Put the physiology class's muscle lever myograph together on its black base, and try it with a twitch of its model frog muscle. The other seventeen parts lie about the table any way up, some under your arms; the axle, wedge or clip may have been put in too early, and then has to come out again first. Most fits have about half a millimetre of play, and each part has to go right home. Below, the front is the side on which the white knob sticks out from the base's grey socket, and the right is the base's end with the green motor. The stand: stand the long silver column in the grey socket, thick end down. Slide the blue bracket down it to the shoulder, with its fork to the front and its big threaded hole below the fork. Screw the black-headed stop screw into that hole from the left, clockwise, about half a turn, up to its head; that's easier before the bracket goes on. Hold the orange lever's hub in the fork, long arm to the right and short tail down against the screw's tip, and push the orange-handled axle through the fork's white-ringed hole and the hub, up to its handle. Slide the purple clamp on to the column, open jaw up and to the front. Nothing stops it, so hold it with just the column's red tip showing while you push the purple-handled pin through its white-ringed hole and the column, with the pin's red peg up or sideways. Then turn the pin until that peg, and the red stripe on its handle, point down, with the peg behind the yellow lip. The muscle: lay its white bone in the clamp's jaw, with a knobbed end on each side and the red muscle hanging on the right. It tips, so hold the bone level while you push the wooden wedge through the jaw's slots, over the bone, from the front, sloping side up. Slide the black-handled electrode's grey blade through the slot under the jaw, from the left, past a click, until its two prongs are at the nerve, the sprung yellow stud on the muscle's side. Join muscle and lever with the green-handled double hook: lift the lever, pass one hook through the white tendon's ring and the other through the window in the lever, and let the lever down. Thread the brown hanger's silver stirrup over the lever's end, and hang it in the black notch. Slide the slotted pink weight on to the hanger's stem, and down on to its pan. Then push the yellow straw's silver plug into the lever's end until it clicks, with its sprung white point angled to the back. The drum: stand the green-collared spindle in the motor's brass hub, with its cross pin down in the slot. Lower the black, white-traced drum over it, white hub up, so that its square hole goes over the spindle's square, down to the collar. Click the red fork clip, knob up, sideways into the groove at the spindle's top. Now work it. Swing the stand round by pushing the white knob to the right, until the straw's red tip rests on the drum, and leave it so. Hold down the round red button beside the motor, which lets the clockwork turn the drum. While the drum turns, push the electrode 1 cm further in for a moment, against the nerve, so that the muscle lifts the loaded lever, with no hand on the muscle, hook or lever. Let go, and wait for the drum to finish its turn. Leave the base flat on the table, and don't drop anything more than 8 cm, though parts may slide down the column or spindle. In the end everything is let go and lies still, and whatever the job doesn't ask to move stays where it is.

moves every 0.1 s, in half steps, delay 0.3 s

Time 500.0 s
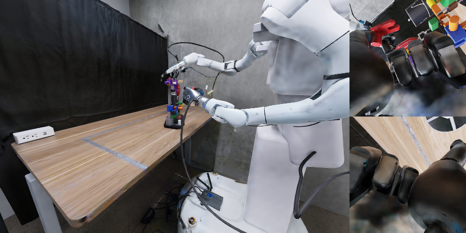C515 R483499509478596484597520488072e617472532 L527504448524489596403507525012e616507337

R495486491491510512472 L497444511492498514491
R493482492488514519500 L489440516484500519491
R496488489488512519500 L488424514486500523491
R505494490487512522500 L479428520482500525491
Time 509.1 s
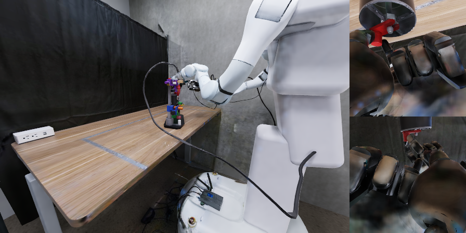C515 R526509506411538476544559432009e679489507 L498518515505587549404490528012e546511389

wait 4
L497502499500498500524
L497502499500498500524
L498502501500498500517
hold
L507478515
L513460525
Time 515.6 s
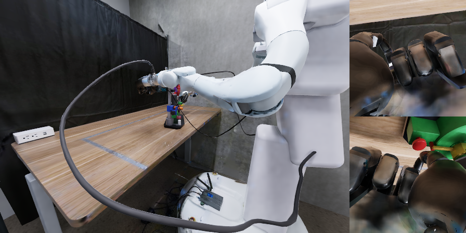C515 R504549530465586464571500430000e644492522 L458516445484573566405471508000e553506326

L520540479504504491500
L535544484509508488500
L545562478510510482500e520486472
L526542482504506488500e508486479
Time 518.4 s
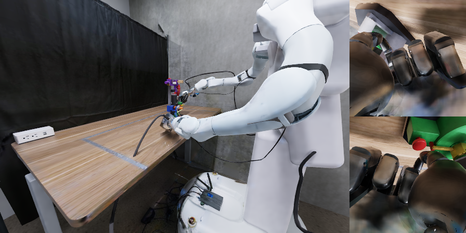C515 R504549530465586464571500430000e644492522 L502561443540547579409511539000e565507322

hold
hold
L504498507
L507500512
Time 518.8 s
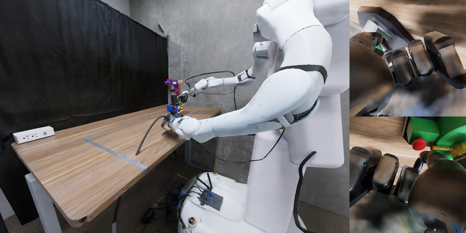C515 R504549530465586464571500430000e644492522 L502562443540547579409512539000e565508322

L510500517
L510498517502502499500
L508498514
L504498511
L505500509
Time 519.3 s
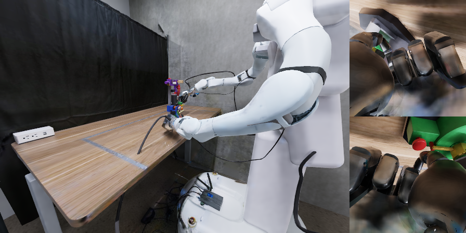C515 R504549530465586464571500430000e644492522 L504562446540547579409512540000e566509323

L505500509
L506498510
L504498511
L504498511
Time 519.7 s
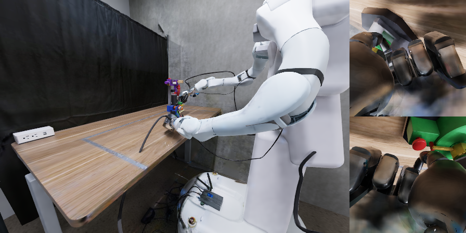C515 R504549530465586464571500430000e644492522 L505562448541546579409512540000e566509324

L507498512
L510498513
L513498513
L515498514
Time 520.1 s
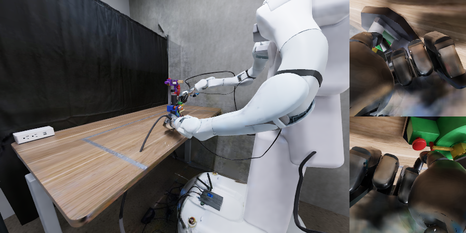C515 R504549530465586464571500430000e644492522 L504562449540546579409512539000e566510325

L515498514
L514498512
L514498508
L513498506
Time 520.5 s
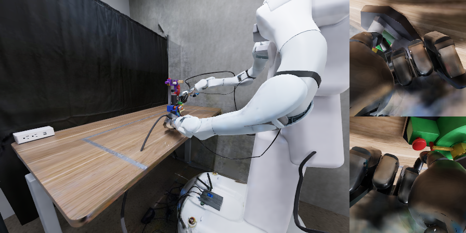C515 R504549530465586464571500430000e644492522 L505562450540547579409512539000e566510326

L513498506
L513498506
L513498506
L513498506
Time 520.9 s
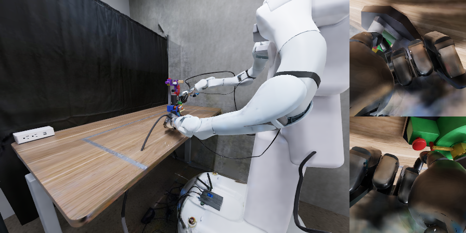C515 R504549530465586464571500430000e644492522 L505562451540547579409512539000e566510326

L513498506
L514498508
L515498510
L515498510
L514498508
L513498506
L513498506
L513498506
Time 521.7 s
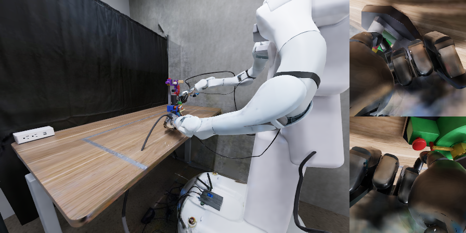C515 R504549530465586464571500430000e644492522 L505562451540547579409512539000e566511326

L513498506
L513498506
L513498506
L515498510
L515498514
L516498516
L516498516
L518498515
L518498515
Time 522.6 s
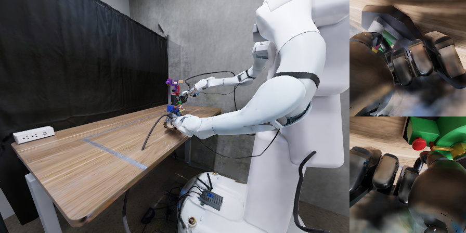C515 R504549530465586464571500430000e644492522 L505562452540547579409512539000e566511327

L518498515
L517498513
L516498511
L516498511
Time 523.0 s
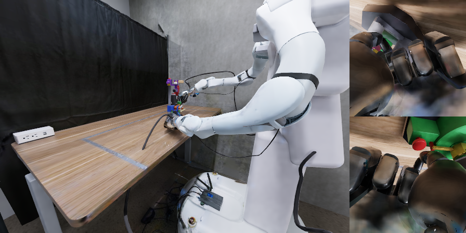C515 R504549530465586464571500430000e644492522 L505562453539547579409512539000e566511327

L516498511
L516498511
L516498511
L516498511
L516498511
L516498511
L516498511
L516498511
L516498511
L515498502
L514496496
L505496469
L494494443
L484498442
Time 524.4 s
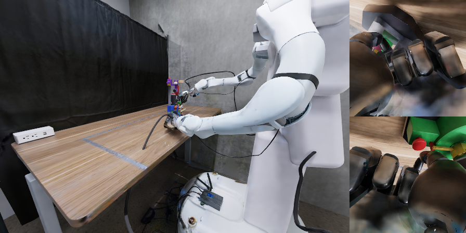C515 R504549530465586464571500430000e644492522 L506562453539547579409512539000e566511326

L470494443500494496500
L467486441500492493500
L461482435500492493500
L457476440502490492500
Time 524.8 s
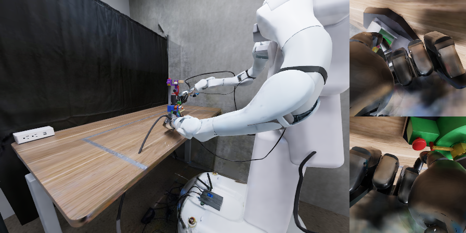C515 R504549530465586464571500430000e644492522 L504560443541545579409513539000e566507321

L454474443504490491500e490472471
L454476446505490492500e486474473
L442460451510486489500
L433444454517482485500
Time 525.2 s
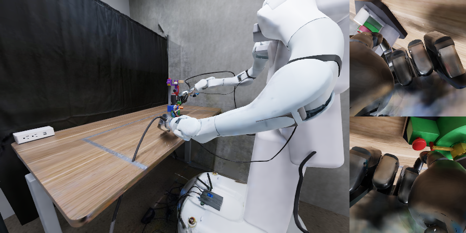C515 R504549530465586464571500430000e644492522 L496556432538541583408519534000e566503316

L446420481523482488500
L466406506525482492500
L503398528527484495500
L524396532526486501500
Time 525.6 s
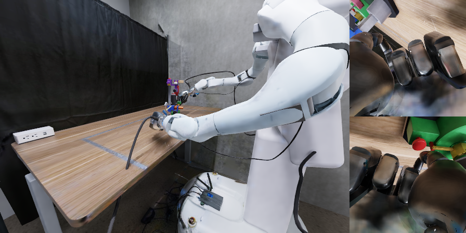C515 R504549530465586464571500430000e644492522 L484545424531528591406523525000e566501313

L545398532524488502500e540492485
L553400526523490503500e541488482
L560412534519494505500
L559426544515494505500
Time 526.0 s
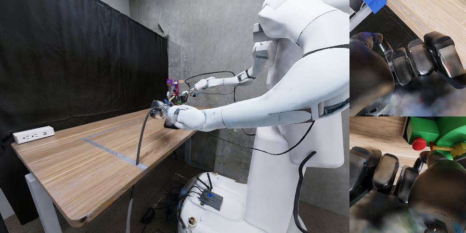C515 R504549530465586464571500430000e644492522 L486525430521510597404520518000e573501312

L536456529508496502500
L517484513
hold
hold
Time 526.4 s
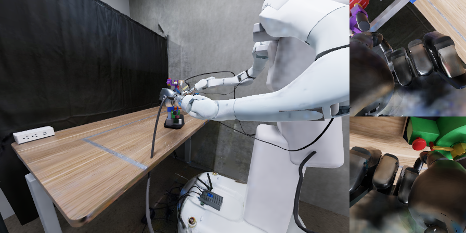C515 R504549530465586464571500430000e644492522 L496511436517501599403516516000e579501311

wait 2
R498512501 L503500505
R498522504 L504500511
R498518504 L503498510
R499516503 L503498510
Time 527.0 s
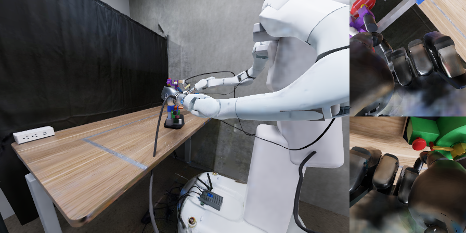C515 R504549530465586464571500430000e644492521 L496511437516501599403516516000e579501311

R498516501 L503500510
R500518500 L503498510
R500518500 L503498510
R500516500 L503498510
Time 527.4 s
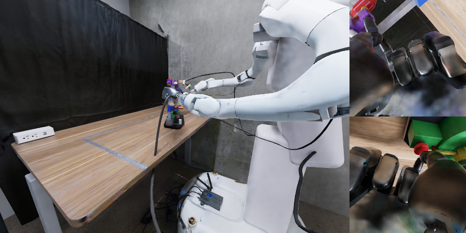C515 R504553531465586464571500430000e643493521 L497511438516501599403516516000e579502312

R500514500 L503498510
R502514499 L502498508
R502514499 L502498508502502499500
R502512499 L503498505
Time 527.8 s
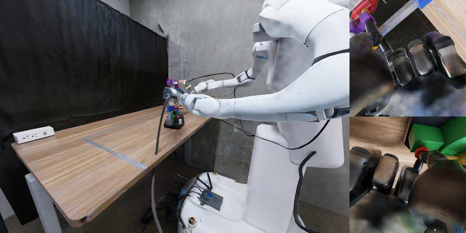C515 R504555531465586464571500430000e643493520 L497512440516501599403516516000e579502313

R502510499
R502506499
R502506499
R502506499
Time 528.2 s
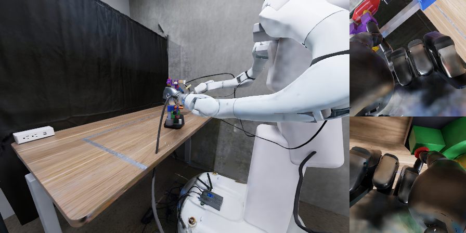C515 R504556531464586464571500430000e642494520 L498511441517500599403516516000e579503313

R502506499
R502506499
R503506501
R503506501
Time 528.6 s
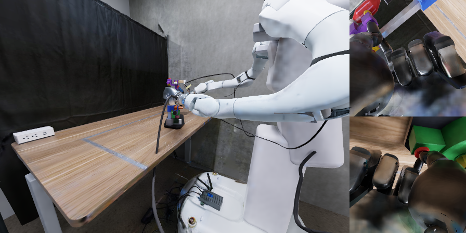C515 R503556531464586464571501430000e642494520 L498511441517500599403516517000e579503313

R502506499 L500500504
R502506499 L501500509
R503506501 L500500512
R504506500 L503498512
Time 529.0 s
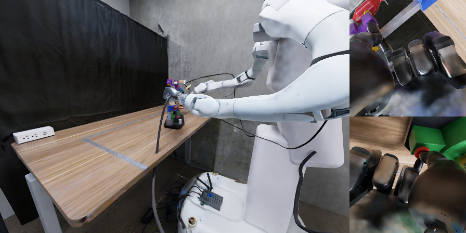C515 R503556531464586464571501430000e642494520 L498511442517500599403516517000e579503314

R504506500 L503498512
R503506501 L504496511
R503506501 L510494513
R504506500 L519490512
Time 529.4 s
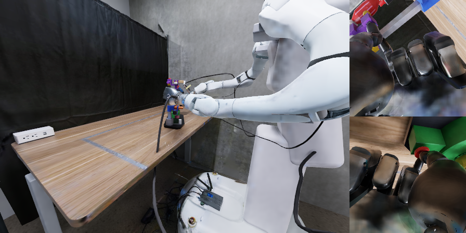C515 R503556531464586464571501430000e642494520 L498511443516500599403517516000e579504314

R504506500 L528486511
R503506501 L535486507
R503506501 L523492503
R504506500 L516494504
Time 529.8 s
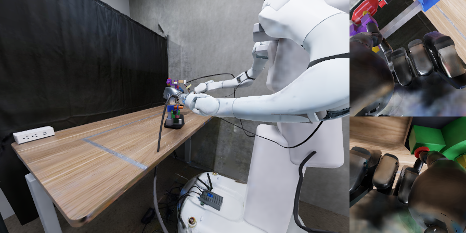C515 R503556531464586464571501430000e642494520 L499510444516500599403517516000e579504314

R504506500 L510496505
R503506501 L509496504
R503506501 L509496504
R504506500 L509496504
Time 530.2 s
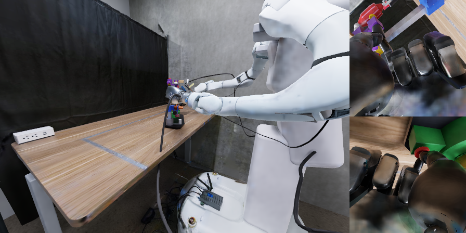C515 R503556531464586464571501430000e642494520 L501510444516500599403517516000e580503314

R504506500 L509496504
R503506501 L508496505
R503506501 L508496505
R504506500 L508496505
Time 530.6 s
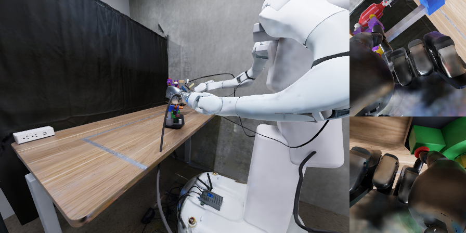C515 R503556531464586464571501430000e642494520 L501510444516500599403517516000e580503314

R504506500 L509496507
R503506501 L508496509
R503506501 L508496509
R504506500 L510496508
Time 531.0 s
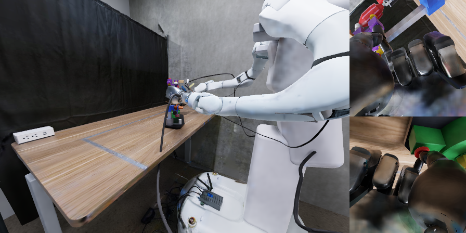C515 R503556531464586464571501430000e642494520 L501510444516500599403517516000e581503314

R504506500 L509496507
R503506501 L509496507
R503506501 L508496505
R504506500 L508496505
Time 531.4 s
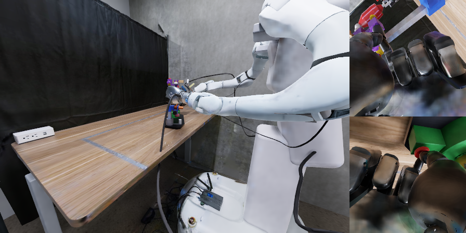C515 R503556531464586464571501430000e642494520 L501510444516500599403517515000e580504314

R504506500 L509496507
R503506501 L509496507
R503506501 L508496505
R504506500 L508496505
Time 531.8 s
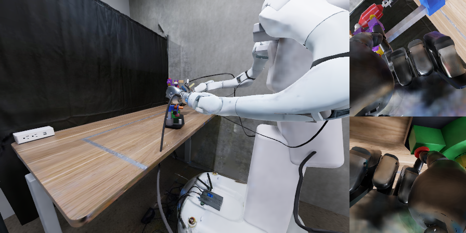C515 R503556531464586464571501430000e642494520 L501510444516500599403517515000e580504314

R504506500 L495500499498502501500
R503506501 L483506491498504501500
R503506501 L482504478
R504506500 L483504468
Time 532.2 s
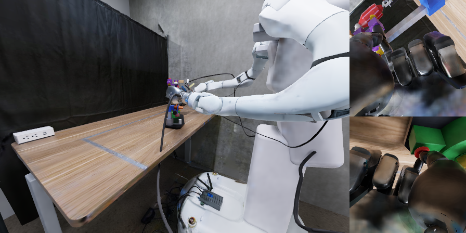C515 R503556531464586464571501430000e642494520 L501510444516500599403517516000e580503314

R504506500 L488502461
R503506501 L487504454
R503490501 L486504453
R504476500 L486504457
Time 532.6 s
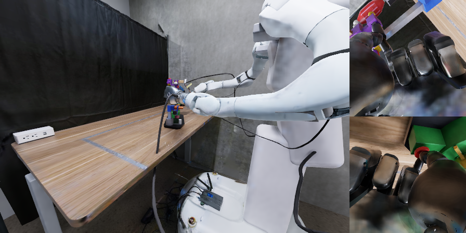C515 R503556531464586464571501430000e642494520 L499510440518500598403516518000e579501312

R502470499 L488502465
R500474500 L492502479
R500478500 L495502491
R499478503 L496502498
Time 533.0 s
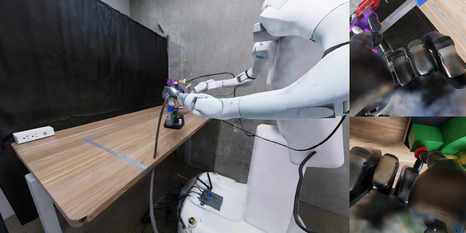C515 R504553531465586464571500430000e643493521 L498510432518500598403516518000e581498309

R499478503 L496502498
R499480503 L496502498
R497478502 L496502498
R497480502 L496502498
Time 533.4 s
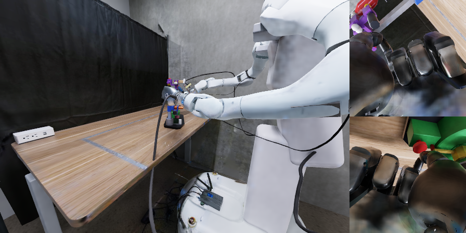C515 R504550530465586464571500430000e643492521 L497510432518501598403516518000e581498308

R497486502
R499492503
R499496503
R499496503
